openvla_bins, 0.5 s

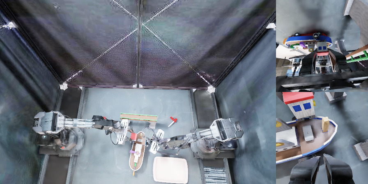R 74 322 1165, -51 14 85, 45 -80 40, 4. L -34 286 1119, 49 47 73, 19 -88 44, 38. Camera 1251, 1 -44 -90

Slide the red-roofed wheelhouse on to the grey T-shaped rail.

128 128 128 128 128 128 12 129 131 131 128 127 129 0
